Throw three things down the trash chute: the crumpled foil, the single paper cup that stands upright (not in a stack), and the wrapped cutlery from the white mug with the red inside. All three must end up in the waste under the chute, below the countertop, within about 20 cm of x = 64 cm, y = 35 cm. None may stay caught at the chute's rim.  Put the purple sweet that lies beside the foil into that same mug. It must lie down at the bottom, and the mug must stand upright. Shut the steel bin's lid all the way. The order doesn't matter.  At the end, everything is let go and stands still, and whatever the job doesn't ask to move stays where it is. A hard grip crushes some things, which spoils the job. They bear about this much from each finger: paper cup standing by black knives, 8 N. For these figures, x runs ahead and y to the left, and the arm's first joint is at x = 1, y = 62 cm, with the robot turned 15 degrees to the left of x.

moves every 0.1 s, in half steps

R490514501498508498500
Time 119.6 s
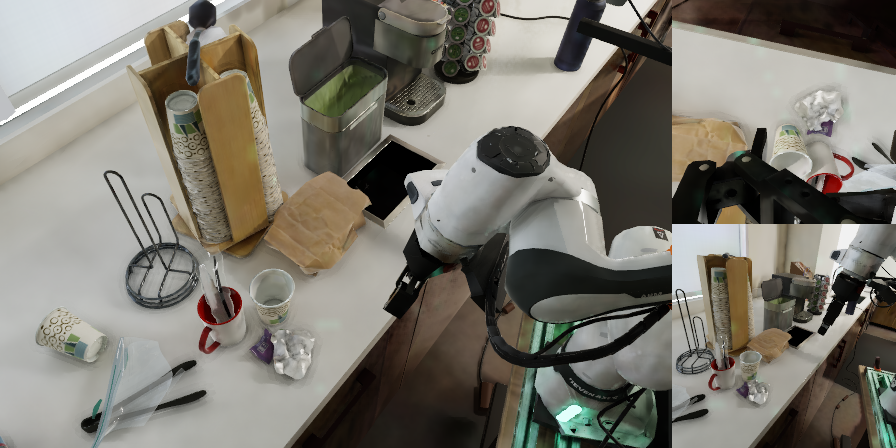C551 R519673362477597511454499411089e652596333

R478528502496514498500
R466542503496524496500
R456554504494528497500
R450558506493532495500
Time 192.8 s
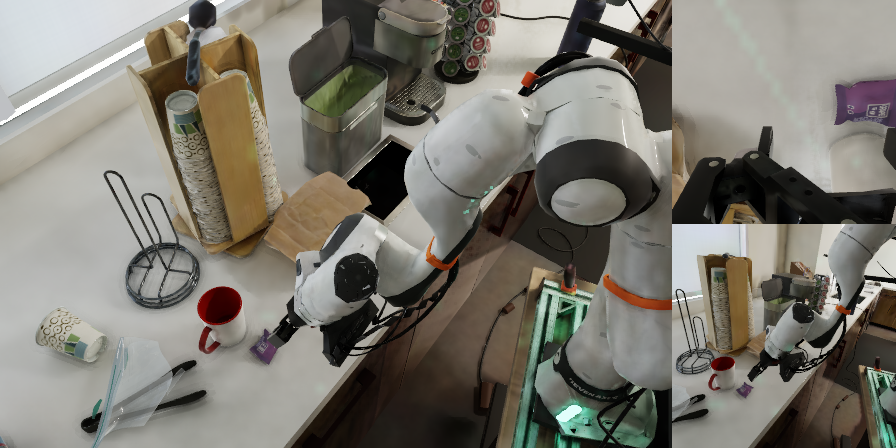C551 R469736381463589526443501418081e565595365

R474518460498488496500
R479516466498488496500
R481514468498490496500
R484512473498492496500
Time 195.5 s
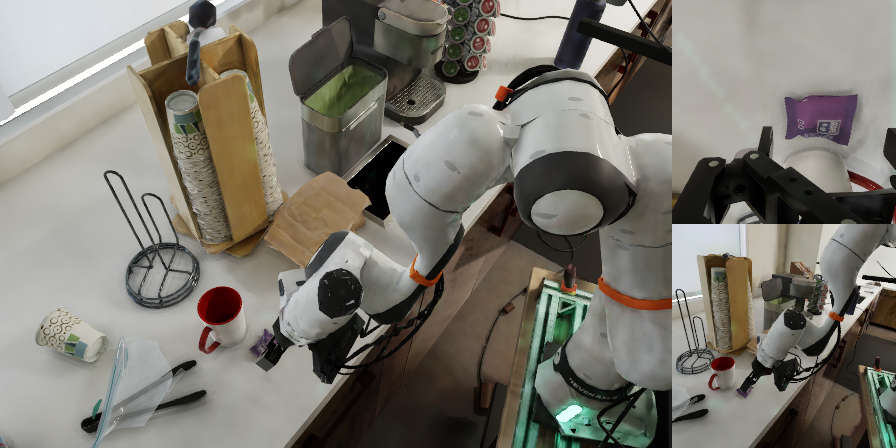C551 R463740372463591520451500413081e559600365

R463540517500494500500
R467538515500494500500
R473536512
R479532510
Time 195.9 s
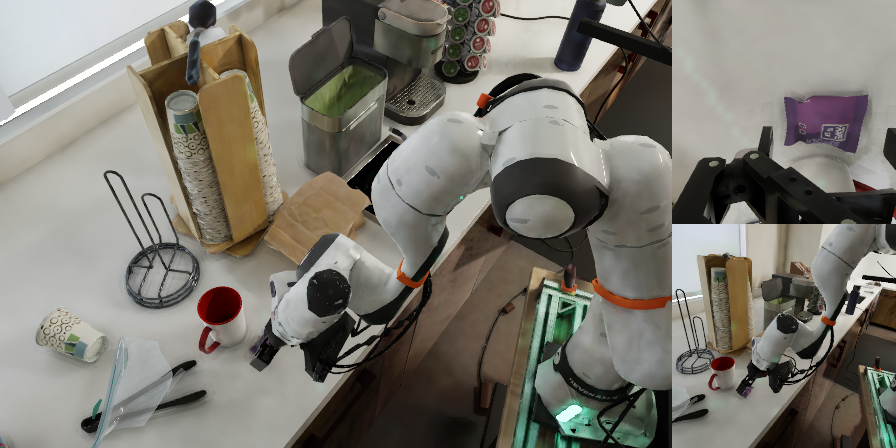C551 R459746374463591519453499412081e554604367

R485522507
R489518507
R492518505
R494516505
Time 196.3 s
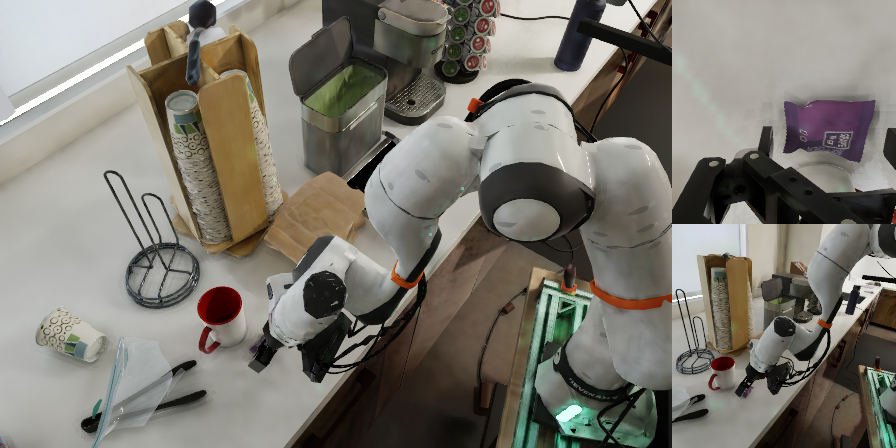C551 R458748374463591519454500411081e552606368

R496518502
R496520502
R496518500
R496512500
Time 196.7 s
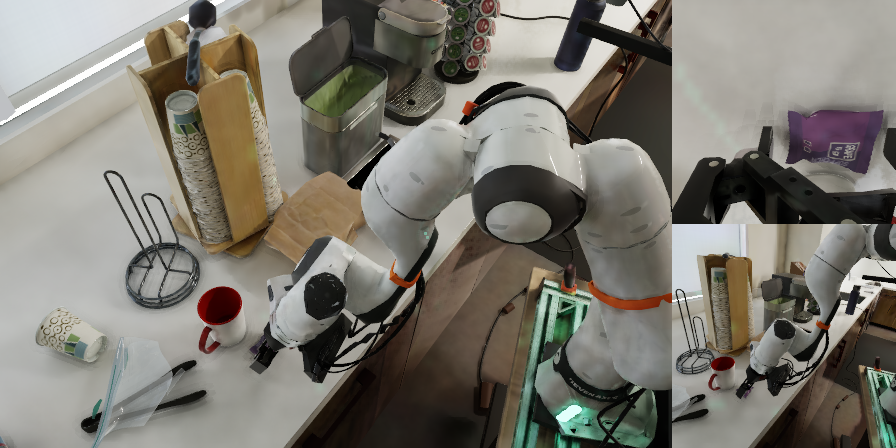C551 R458751375464591518455500411081e551608368

R496506498
R496502498
R496500498
R496500498
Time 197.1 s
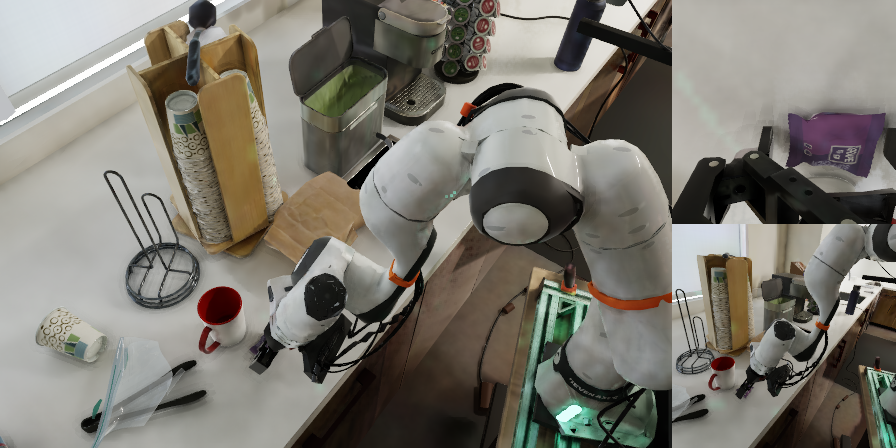C551 R458751375463591518455500411081e550608368

hold
hold
hold
hold
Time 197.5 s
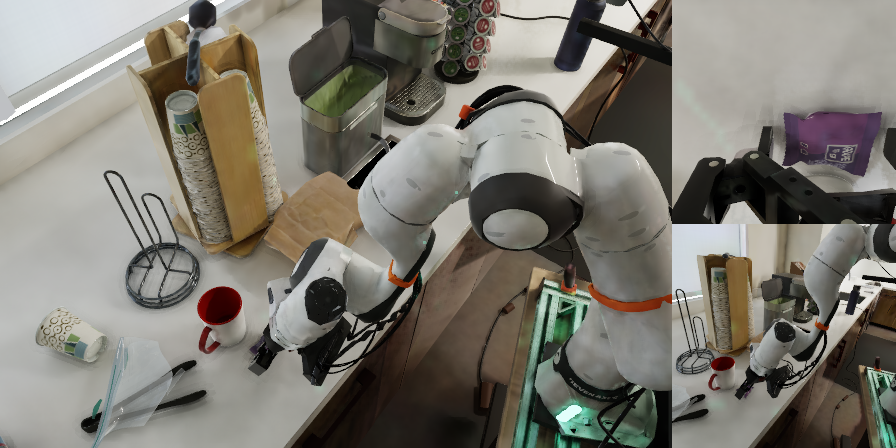C551 R457751374462591519454500411081e550608367

hold
hold
hold
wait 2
R500500500500498500460
